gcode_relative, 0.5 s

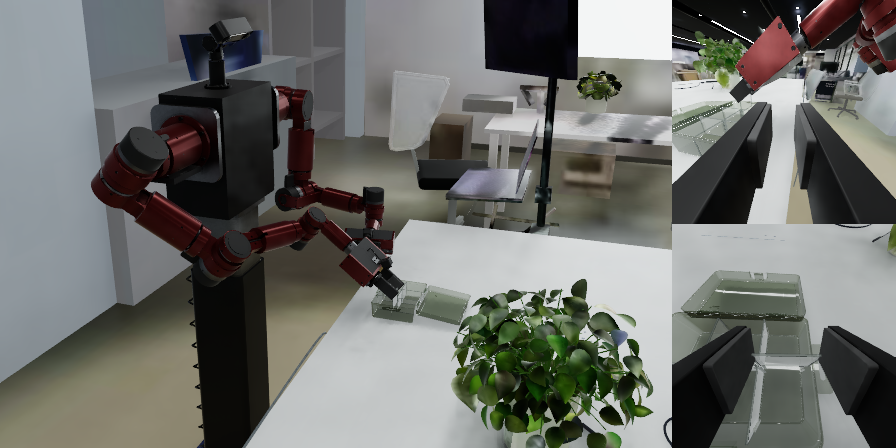R 515 -59 80, 79 -1 -61, 3 -100 5, 48. L 384 100 95, 21 -98 0, -98 -21 1, 16. Camera 946 -1676 866, -32 88 -34, 94 34 0

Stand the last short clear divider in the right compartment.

T1 G91 G1 X-0.4 Y0.2 Z-14.0 A-0.3 B-0.4 C0.0 S46.1
T2 G91 G1 X0.0 Y0.0 Z0.0 A0.0 B0.0 C0.0 S15.7
